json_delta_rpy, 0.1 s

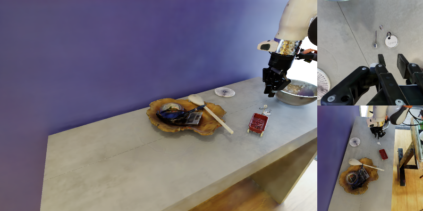R 449 54 95, 1 0 -100, -89 45 -1, 25. Camera 136 757 436, 74 -41 -54, -50 -87 -2

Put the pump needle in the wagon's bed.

{"arm": {"position": {"x": 1.0, "y": -1.8, "z": -2.5}, "grip": 0.28}}
